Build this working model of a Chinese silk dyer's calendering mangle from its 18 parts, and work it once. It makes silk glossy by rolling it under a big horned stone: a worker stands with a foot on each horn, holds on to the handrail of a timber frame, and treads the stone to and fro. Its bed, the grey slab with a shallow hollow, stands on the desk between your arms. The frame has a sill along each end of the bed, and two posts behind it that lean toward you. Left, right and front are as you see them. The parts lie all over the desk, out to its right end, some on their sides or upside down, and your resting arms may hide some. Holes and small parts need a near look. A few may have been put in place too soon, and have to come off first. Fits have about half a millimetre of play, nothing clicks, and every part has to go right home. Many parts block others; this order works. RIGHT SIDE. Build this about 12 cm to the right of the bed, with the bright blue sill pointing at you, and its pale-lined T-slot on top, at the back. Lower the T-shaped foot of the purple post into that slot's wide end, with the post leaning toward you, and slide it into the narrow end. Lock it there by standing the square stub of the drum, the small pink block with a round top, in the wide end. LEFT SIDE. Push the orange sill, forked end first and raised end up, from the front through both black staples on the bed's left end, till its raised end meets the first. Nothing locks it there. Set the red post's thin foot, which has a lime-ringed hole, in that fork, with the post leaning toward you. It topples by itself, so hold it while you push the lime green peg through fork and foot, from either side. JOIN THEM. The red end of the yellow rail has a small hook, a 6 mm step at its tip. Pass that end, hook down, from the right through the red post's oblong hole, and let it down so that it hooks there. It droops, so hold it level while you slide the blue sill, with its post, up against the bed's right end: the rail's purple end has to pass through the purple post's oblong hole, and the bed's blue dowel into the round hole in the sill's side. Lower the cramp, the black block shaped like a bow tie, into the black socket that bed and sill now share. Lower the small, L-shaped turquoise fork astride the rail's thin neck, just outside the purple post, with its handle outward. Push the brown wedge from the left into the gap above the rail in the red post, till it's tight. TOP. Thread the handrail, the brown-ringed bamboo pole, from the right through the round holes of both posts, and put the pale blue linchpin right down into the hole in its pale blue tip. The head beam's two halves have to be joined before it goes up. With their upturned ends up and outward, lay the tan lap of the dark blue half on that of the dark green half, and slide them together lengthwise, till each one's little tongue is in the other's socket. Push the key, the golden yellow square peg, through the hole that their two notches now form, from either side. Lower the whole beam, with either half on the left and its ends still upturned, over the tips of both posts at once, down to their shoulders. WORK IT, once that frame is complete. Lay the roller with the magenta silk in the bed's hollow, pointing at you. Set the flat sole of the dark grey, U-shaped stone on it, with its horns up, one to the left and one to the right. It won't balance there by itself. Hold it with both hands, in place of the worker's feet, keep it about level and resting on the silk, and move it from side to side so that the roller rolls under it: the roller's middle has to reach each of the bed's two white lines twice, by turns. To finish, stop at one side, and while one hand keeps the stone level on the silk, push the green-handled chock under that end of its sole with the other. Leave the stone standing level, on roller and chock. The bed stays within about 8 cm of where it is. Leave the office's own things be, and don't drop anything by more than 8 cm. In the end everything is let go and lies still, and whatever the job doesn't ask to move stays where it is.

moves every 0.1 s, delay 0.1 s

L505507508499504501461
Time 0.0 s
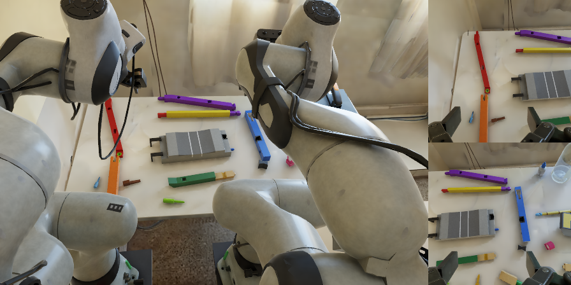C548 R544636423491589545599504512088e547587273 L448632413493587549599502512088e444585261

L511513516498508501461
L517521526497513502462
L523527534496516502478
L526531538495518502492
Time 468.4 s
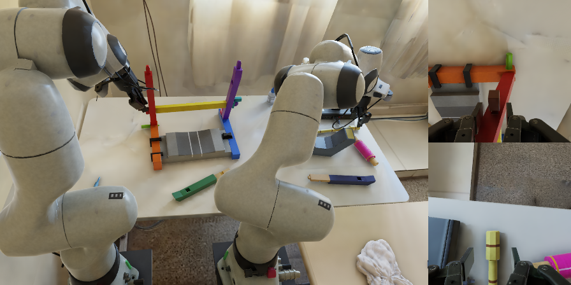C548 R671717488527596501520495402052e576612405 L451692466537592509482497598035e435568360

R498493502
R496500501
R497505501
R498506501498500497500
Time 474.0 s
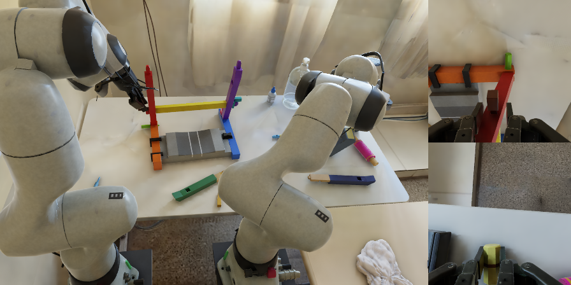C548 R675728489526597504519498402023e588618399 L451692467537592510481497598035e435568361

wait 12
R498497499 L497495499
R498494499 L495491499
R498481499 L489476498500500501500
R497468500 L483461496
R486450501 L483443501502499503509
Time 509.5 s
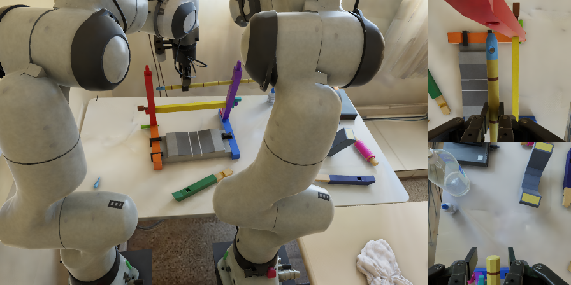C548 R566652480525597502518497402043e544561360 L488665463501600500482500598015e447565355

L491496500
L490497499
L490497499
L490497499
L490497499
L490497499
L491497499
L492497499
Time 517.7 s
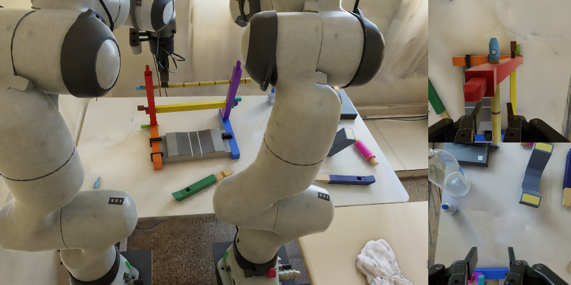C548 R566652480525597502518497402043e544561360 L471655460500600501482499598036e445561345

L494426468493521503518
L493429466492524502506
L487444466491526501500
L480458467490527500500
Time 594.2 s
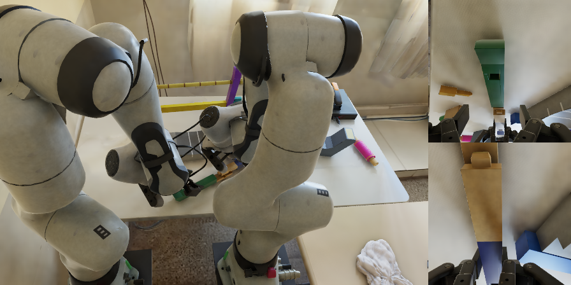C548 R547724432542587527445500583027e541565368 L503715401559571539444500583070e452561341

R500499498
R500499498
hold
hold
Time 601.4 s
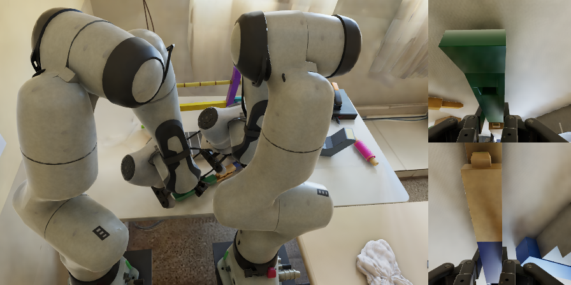C548 R545725431541587527443501582027e540565369 L511725407559570540444500583027e462567354

R499503498
R500502499
hold
hold
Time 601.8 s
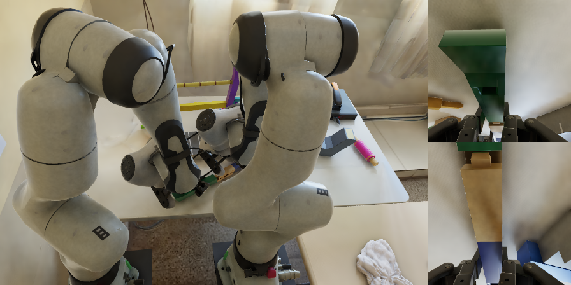C548 R544726430542587527444501583027e540565369 L511725407559570540444500583027e462567354

R502499501
hold
hold
hold
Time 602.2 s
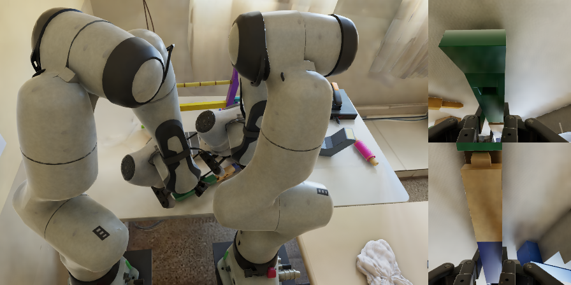C548 R544726430542586528444501583027e540565370 L511725407559570540444500583027e462567354

R502500501
R503501502
R503501501
R503501501
R503501501
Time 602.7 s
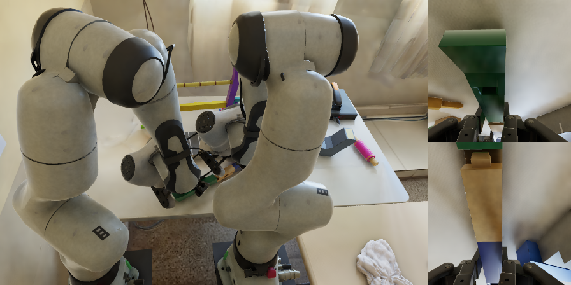C548 R544726430542586528443501582027e540565370 L511725407559570540444500583027e462567354

R503501501
R503501501
R502501501
hold
hold
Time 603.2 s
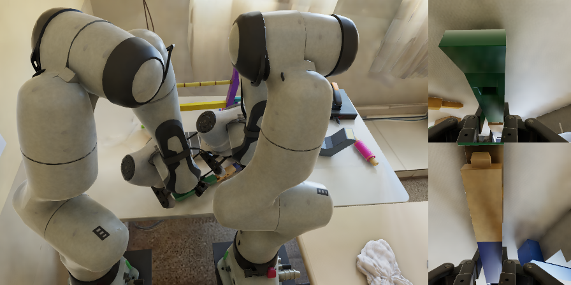C548 R545726430543586528444501583027e540565370 L511725407559570540444500583027e462567354

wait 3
R497501500
R495500498
R494500497
R493500497
R493500497
R493500497
R493500497
R493500497
R494500497
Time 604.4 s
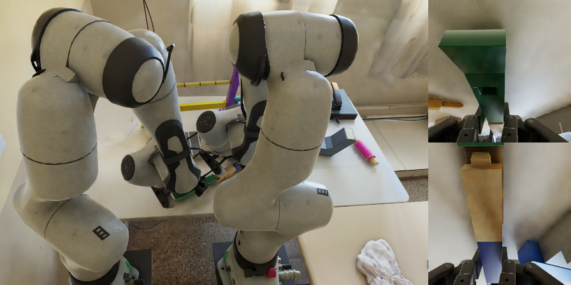C548 R545726430542586528443501583027e540565370 L511725407559570540444500583027e462567354

R496499497
R498499497
R499499497
R500499497
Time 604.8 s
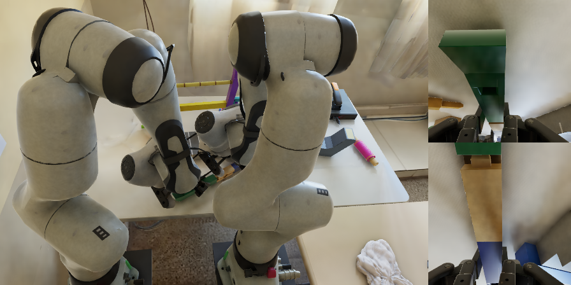C548 R544726430542586529443501582027e540565370 L511725407559570540444500583027e462567354

R500499497
R501499498
R501499498
R501499498
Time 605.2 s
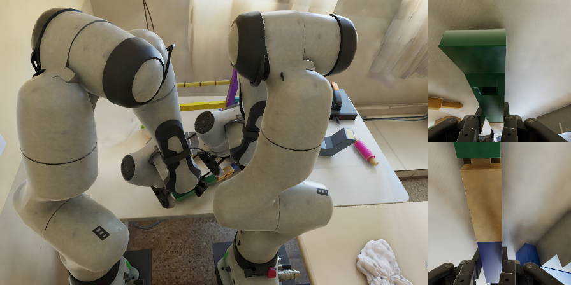C548 R543726430542586528443501582027e539565370 L511725407559570540444500583027e462567354

R501499498
R501499499
R501499499
R500499498
R499499498
R498499496
R496499495
R493499494
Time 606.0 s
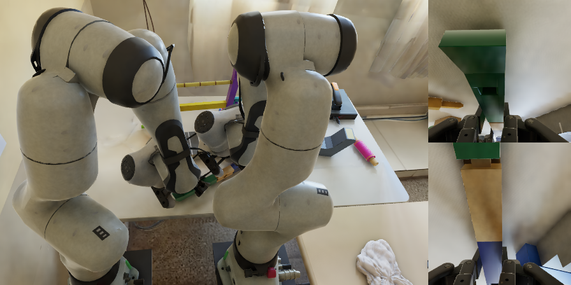C548 R543726430542586528444501583027e539565370 L511725407559570540444500583027e462567354

R491499492
R491499492
R489499492
R486499490
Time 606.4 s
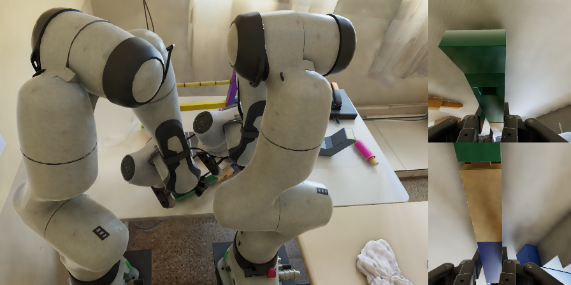C548 R543726430543586528444501583027e539565370 L511725407559570540444500583027e462567354

R500500500500500500490
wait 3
R498500500
R497500499
R495500498500498501490
R492501497
R491501495501499501490
R489501493501500501490
R487501492
R484501490
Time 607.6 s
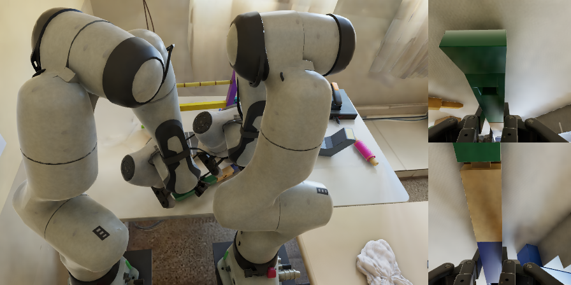C548 R543726429543586528445501583027e539565370 L511725407559570540444500583027e462567354

R484501491
R484501491
R484501491
R484501491
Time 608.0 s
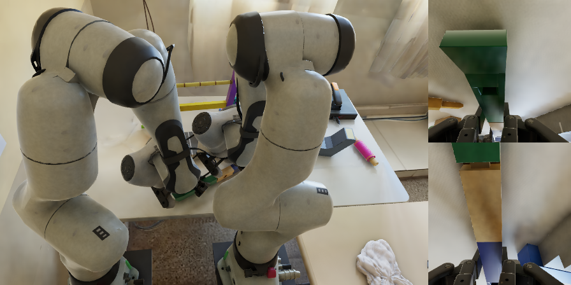C548 R543726429544585528445501584027e539565370 L511725407559570540445500583027e462567354

R484501491
R484501491
R484501491
R484501491
R485502492
R486503493
R489505494
R491506495
R491507496
R490508495
R488509494
R486509492
R484510491
R484510491
R484510491
R484510491
R484510491
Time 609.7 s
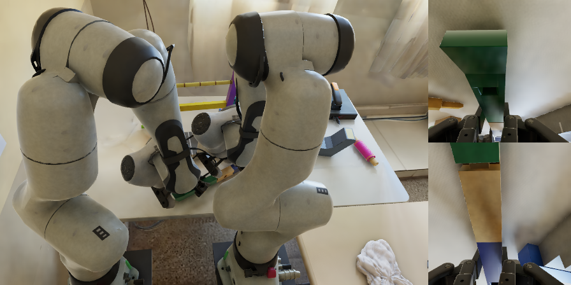C548 R544726429545585528446501584027e539565370 L511725407559570540445500583027e462567354

R484510491
R484510491
R484510491
R484510491
R485509494500497501490
R487509496501496501490
R486509497501495501490
R486509497500494501490
R486508498500493501490
R487508499500493501490
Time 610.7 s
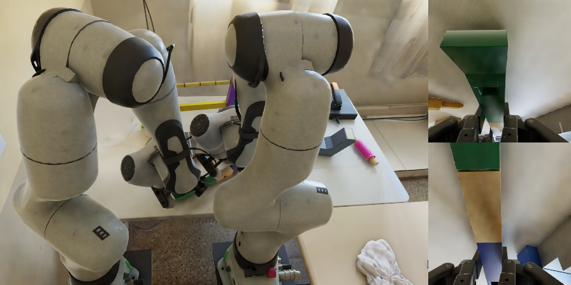C548 R543726429545585529445501583027e538565370 L511725407559570540445500583027e462567354

R487508498500495501490
R487508497500495501490
R487508496500496501490
R487508495500497501490
R487508495500497501490
R487508495500497502490
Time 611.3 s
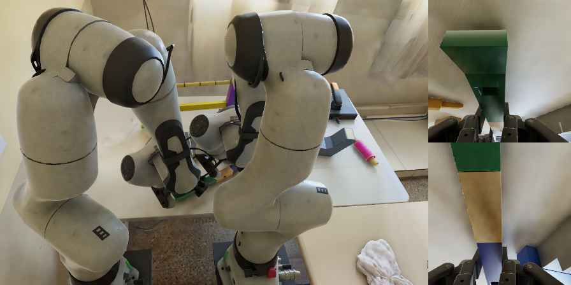C548 R543726429545584529444501583027e538565370 L511725407559570540444500583027e462567354

R487509495499497502490
R487509495499497502490
R487508495499497502490
R487509495499497502490
R487509495499497502490
R487509495499497502490
R492505497499497502490
R497502499499497502490
R497502499499497502521
R497502499499497502521
R497502499499497502521
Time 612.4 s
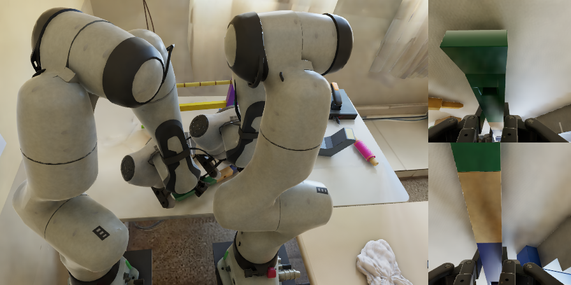C548 R542726429545584529444501583031e538565370 L511725407559570540444500583027e462567354

R498501500500497501513
R501499504
R502498505
R502498505
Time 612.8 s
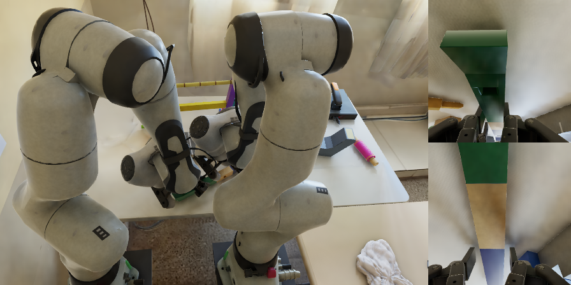C548 R541727427543585529443501582048e538565370 L511725407559570540444500583027e462567354

R502499504
R501499504
R500499504
R499499503
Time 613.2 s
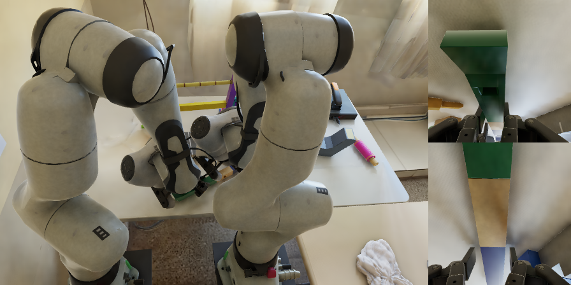C548 R542727428543585530442501581048e538565370 L511725407559570540444500583027e462567354

R498499502
R499499501
hold
hold
